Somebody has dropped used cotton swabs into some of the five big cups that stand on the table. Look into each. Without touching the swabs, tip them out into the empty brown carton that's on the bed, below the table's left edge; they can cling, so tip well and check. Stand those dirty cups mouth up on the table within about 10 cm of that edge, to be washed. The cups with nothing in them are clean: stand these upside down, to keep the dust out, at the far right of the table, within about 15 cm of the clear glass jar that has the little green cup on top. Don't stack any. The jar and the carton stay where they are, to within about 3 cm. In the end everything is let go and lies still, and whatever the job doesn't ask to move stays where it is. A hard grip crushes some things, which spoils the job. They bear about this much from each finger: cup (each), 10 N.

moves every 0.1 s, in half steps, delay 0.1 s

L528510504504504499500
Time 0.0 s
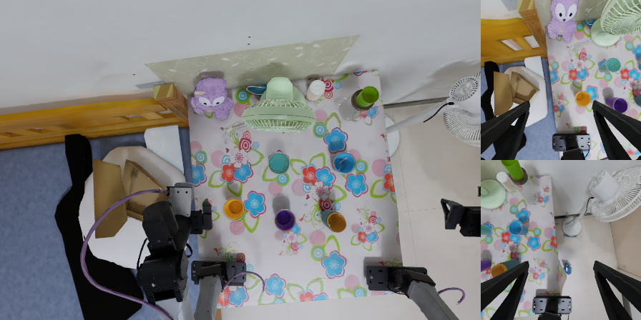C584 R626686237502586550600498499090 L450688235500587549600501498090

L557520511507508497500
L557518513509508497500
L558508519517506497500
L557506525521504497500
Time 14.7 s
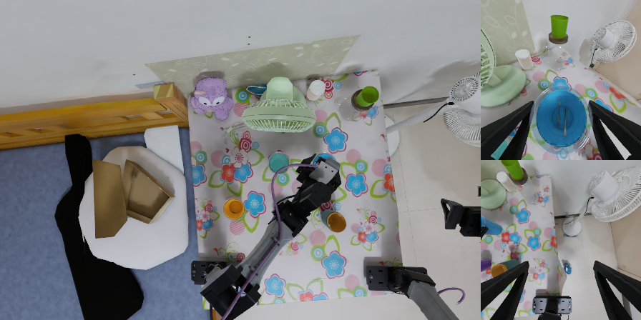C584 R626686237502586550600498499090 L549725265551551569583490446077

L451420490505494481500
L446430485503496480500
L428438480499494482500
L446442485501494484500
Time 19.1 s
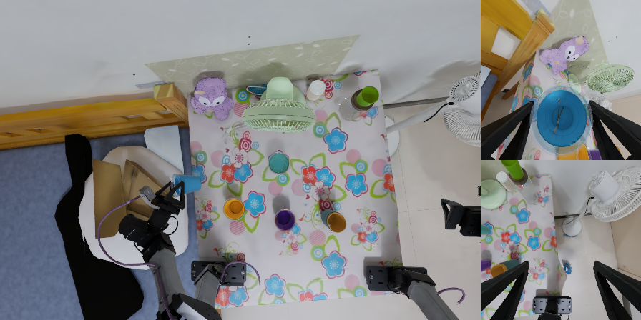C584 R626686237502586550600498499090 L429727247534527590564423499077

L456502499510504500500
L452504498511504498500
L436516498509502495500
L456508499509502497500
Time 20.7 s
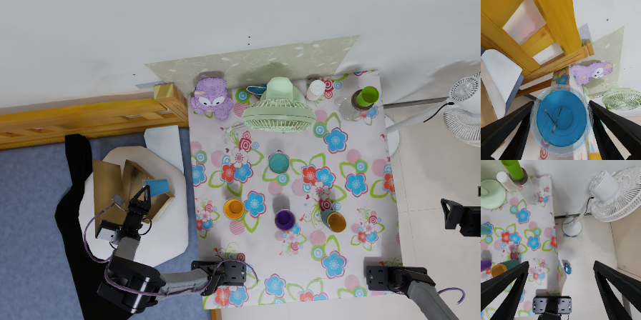C584 R626686237502586550600498499090 L393753243524524594548413509077

L476506500504498486500
L479498503506500489500
L479496505506500491500
L479500503506500489500
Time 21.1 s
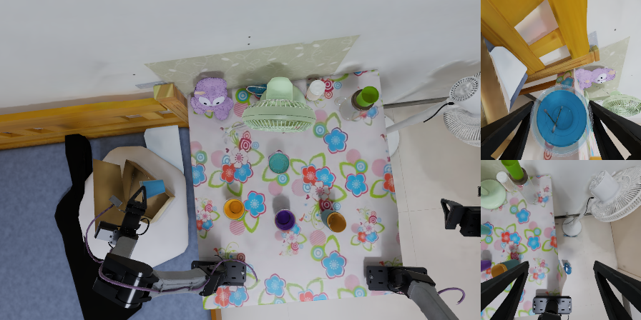C584 R626686237502586550600498499090 L388758242522523595543410512077

L484500501506500489500
L486498502506500491500
L488496502505500493500
L486494502505500493500
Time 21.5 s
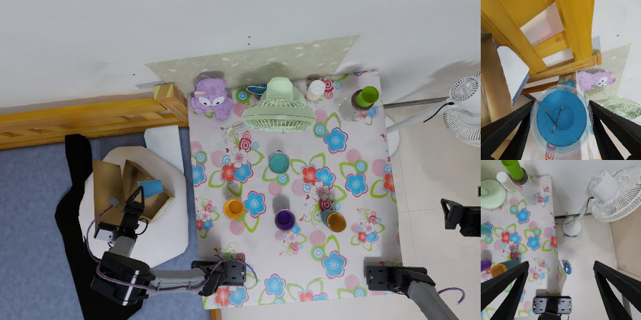C584 R626686237502586550600498499090 L385761241520523595539409514077

L486496502505500493500
L487494504505502493500
L493490505505502495500
L497486506507504495500
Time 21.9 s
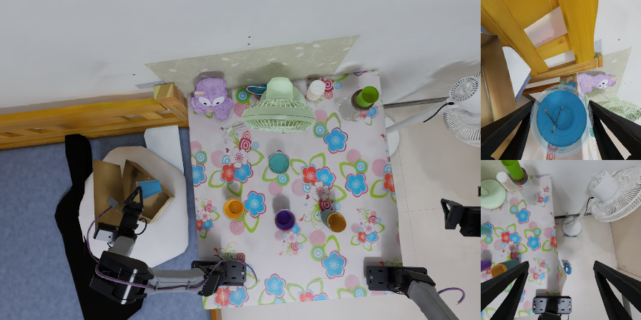C584 R626686237502586550600498499090 L383763241519523595537408515077

L499484504507504497500
L501486504507504497500
L501486504505504497500
L502488502505504497500
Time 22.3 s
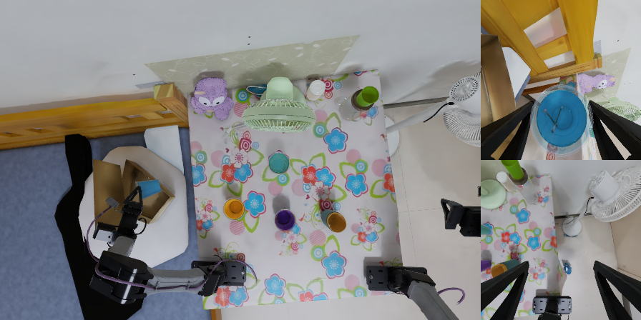C584 R626686237502586550600498499090 L383762241519522596536408514077

L502490502
L504496501
L504500499
hold
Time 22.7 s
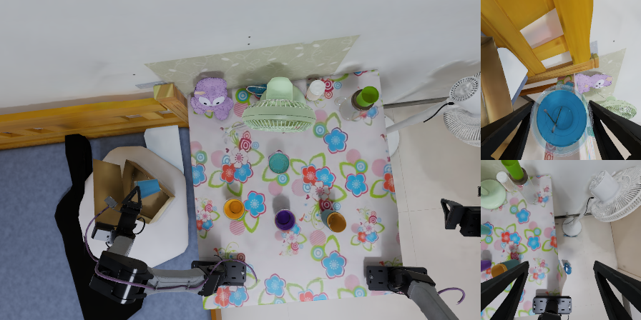C584 R626686237502586550600498499090 L383761241521520596536407512077

hold
hold
hold
hold
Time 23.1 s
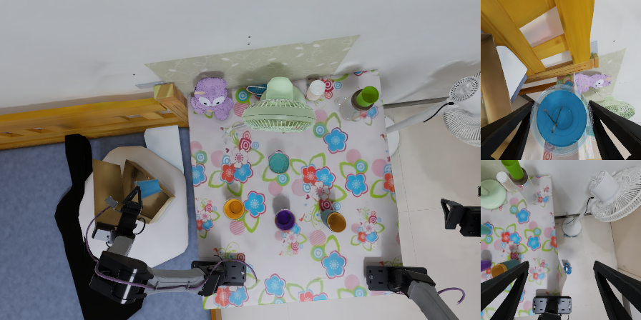C584 R626686237502586550600498499090 L383761241521520596535407512077

L500500500493492470500
L500500500487486439500
L500500500482480412500
L500500500478478399500
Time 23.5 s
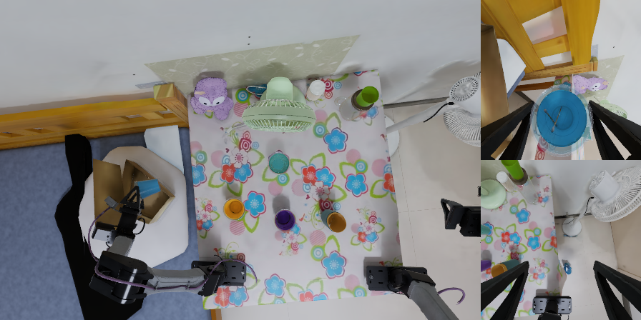C584 R626686237502586550600498499090 L384761241521520596520403516077

L500500500477476391500
L498500500476474387500
L498500500476474385500
L500500500476474385500
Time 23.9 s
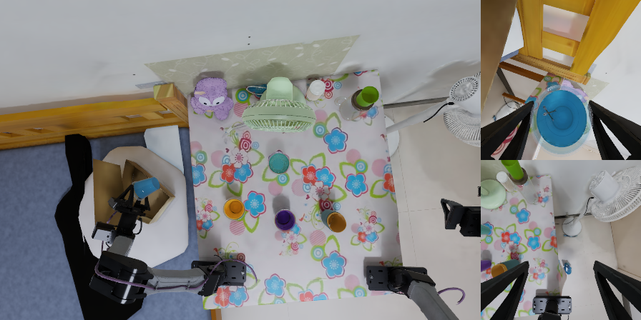C584 R626686237502586550600498499090 L385761241520520596469408526077

L498500500476474385500
L498500500476474385500
L500502500476474385500
L500502500474474384500
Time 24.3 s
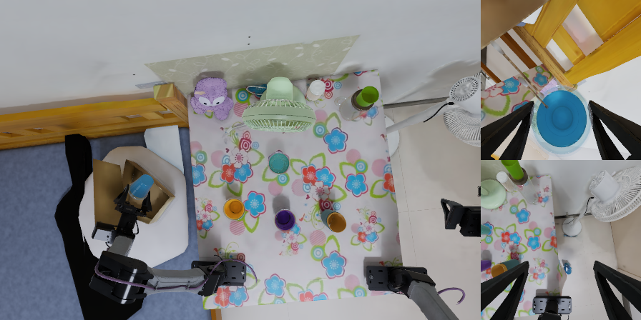C584 R626686237502586550600498499090 L386760241520521596424441528077

L500502500481482416500
L500502500488488446500
L500502500493492468500
L500502500495496481500
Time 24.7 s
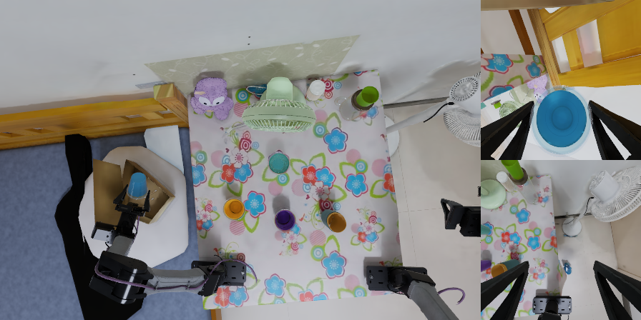C584 R626686237502586550600498499090 L386759241520521596407473525077

L502502500496498487500
L502504500497498491500
L502504498497498493500
L502504498
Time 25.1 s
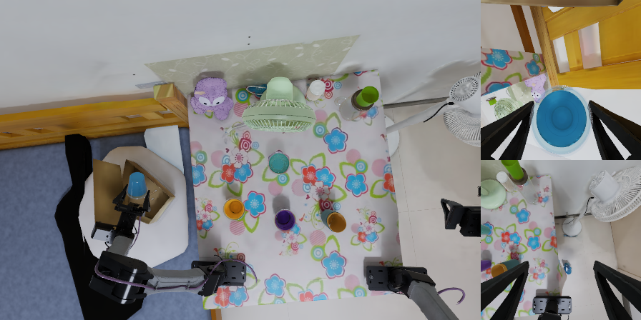C584 R626686237502586550600498499090 L386759241520521596405480524077

L502504498
L502504498
L502504498506508537500
L502504498515516573500
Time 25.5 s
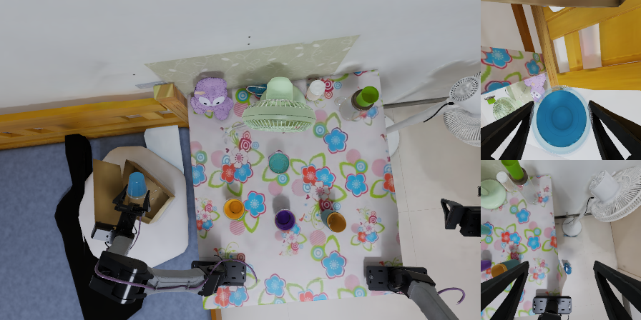C584 R626686237502586550600498499090 L386759241520521596405480524077

L502504498521522607500
L502502500525526623500
L502502500528528632500
L500502500529530638500
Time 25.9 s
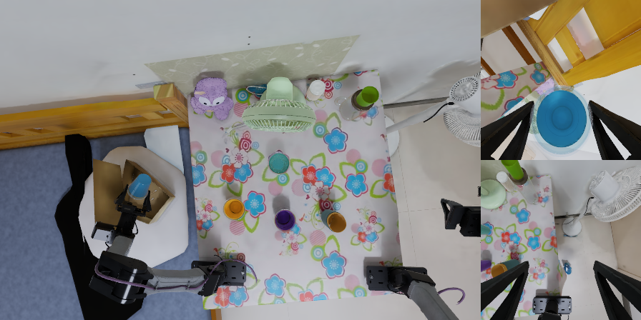C584 R626686237502586550600498499090 L385760241520521596425440528077

L500502500530530642500
L500502500530530642500
L500502500530530642500
L500502500530530644500
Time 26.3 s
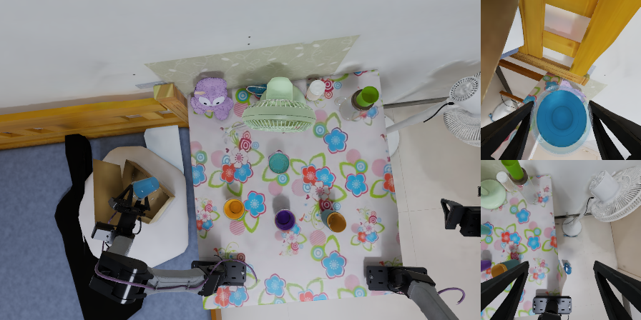C584 R626686237502586550600498499090 L384761241520520596472407525077

L516488513522526619500
L532474525514522591500
L550454542506520576500
L551428559504520576500
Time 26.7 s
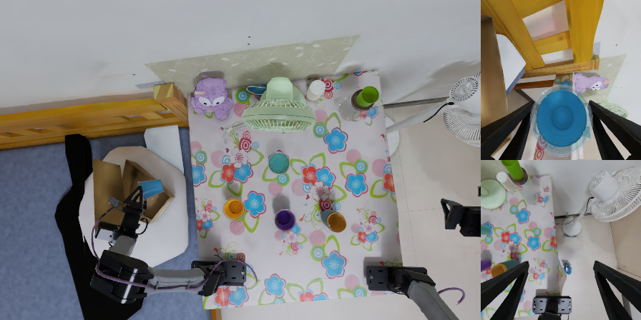C584 R626686237502586550600498499090 L388762242522521595527405515077

L550412567506518578500
L546418564504514576500
L547434558503512569500
L543444558502510565500
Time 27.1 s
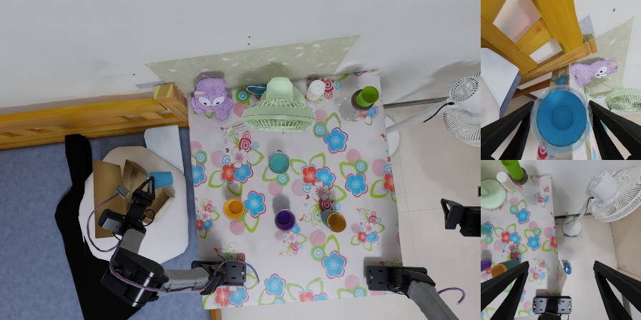C584 R626686237502586550600498499090 L397752250527527593551415510077

L529454545503506557500
L529458545503504555500
L535458550503506555500
L531458547504504551500
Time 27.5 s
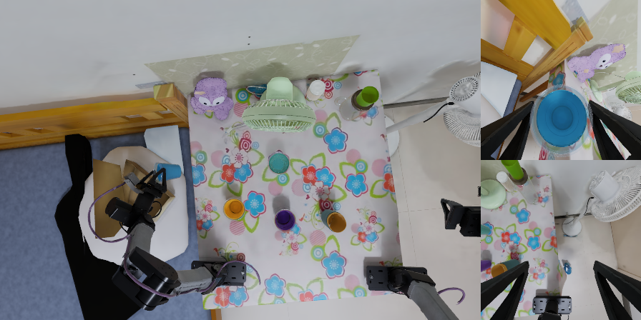C584 R626686237502586550600498499090 L408747259528534590570429505077

L536454552506506554500
L538456553506506554500
L533458548506504552500
L537456550508506552500
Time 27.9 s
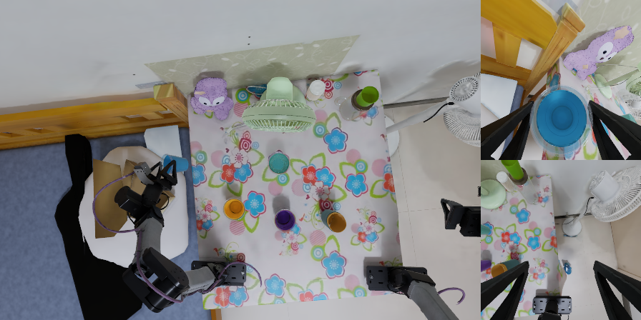C584 R626686237502586550600498499090 L416744267527540587582442501077

L538454553508504554500
L533456548506504550500
L536452552508504552500
L534448556508504552500
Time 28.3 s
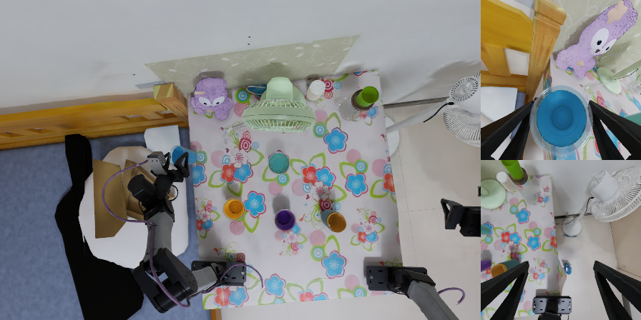C584 R626686237502586550600498499090 L425741273526545586590456496077

L526444555508504550500
L527438561510504552500
L533436562510504552500
L528440555511504548500
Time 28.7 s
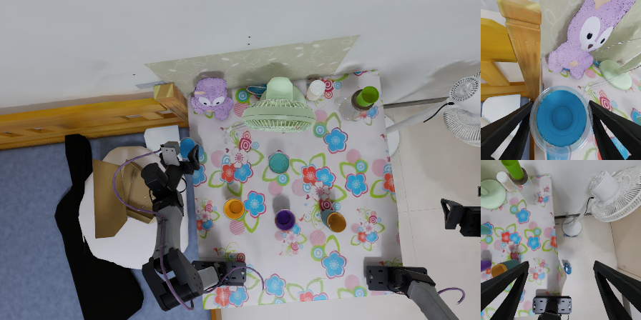C584 R626686237502586550600498499090 L435739281523551583596474490077

L527464547511502542500
L519486535510500536500
L511498530511498530500
L504508525512496524500
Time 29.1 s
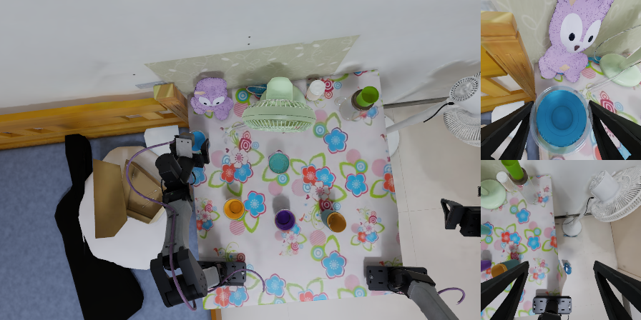C584 R626686237502586550600498499090 L443738287520554582598488484077

L499514520511496518500
L496514514512496516500
L494506513512496514500
L496498515514498512500
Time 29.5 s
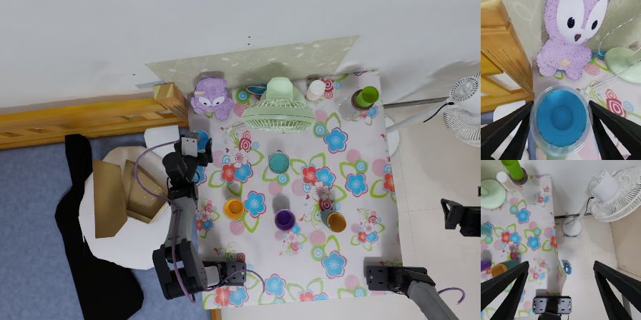C584 R626686237502586550600498499090 L444743287517556581599492485077

L496492515514498512500
L496492515514498512500
L494496513512498512500
L494502513510498512500
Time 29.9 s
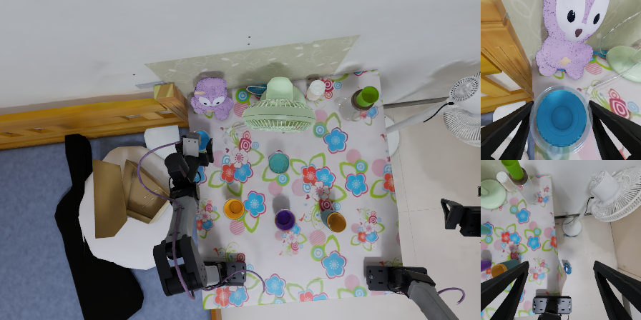C584 R626686237502586550600498499090 L444745288516554582599493485077

L494502509509498509500
L495502507507498509500
L493502503505496509500
L493502503503496509500
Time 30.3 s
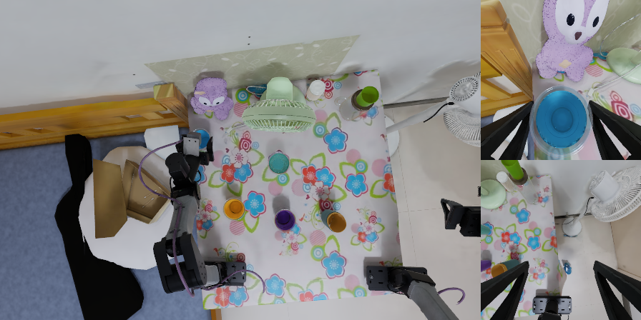C584 R626686237502586550600498499090 L444745289516552584599494485077

L494502501503496509500
L494502501503498509500
L496502501503498509500
L496502501501498506500
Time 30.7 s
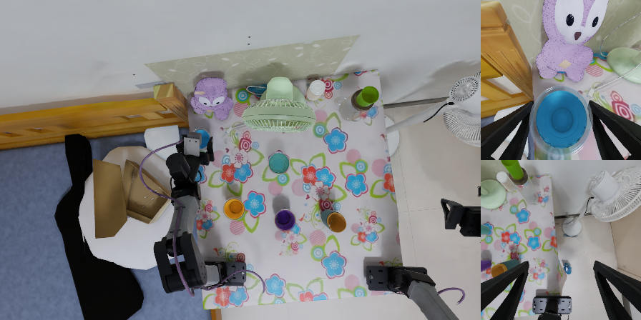C584 R626686237502586550600498499090 L444745289515551584599496485077

L496502501
L496500501
hold
hold
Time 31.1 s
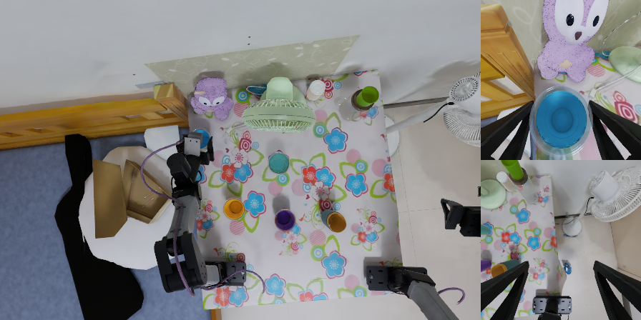C584 R626686237502586550600498499090 L444745289514551585599498485077

hold
hold
L500500500500500500513
L500500500500500500513
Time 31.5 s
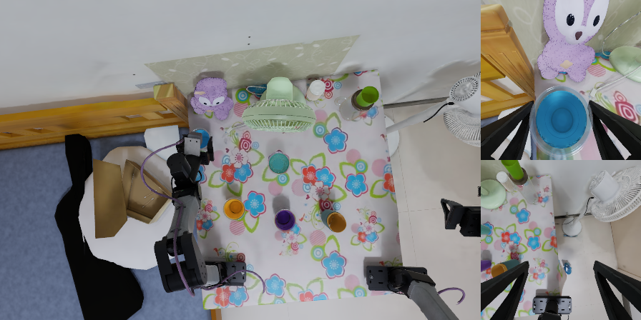C584 R626686237502586550600498499090 L444745289514551585599498485077

L502500500500500498508
L502494500
L504494501
L504494501
L501468482
L496444461
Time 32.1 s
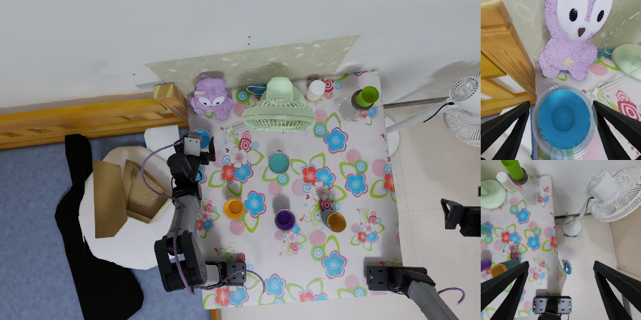C584 R626686237502586550600498499090 L443746289512553584599499487089

L499412433502504498500
L497382418506508499500
L508404412506514501500
L525446409502522500500
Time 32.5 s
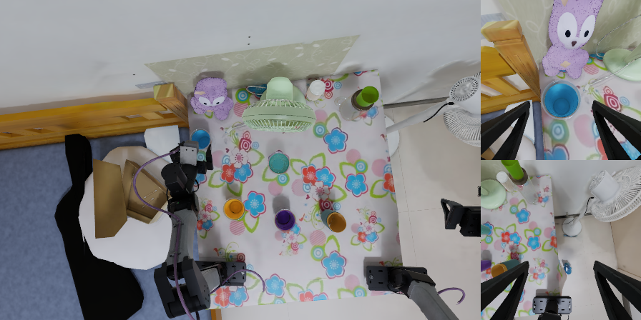C584 R626686237502586550600498499090 L442734280512551585599499486089

L539486407496528497500
L545504406494530497500
L547498410498532498500
L549492411502534498500
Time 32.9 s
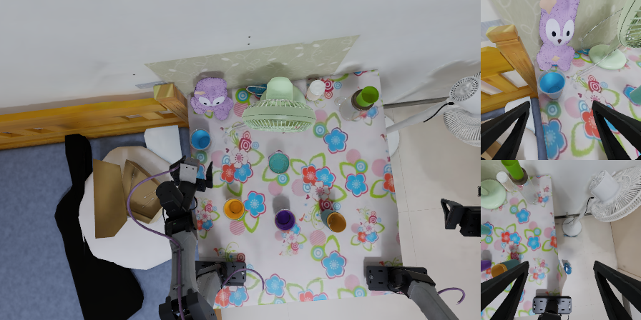C584 R626686237502586550600498499090 L446731267520552583598498478089

L538490439504528499500
L538494437502528498500
L541496432502530498500
L546498414502532498500
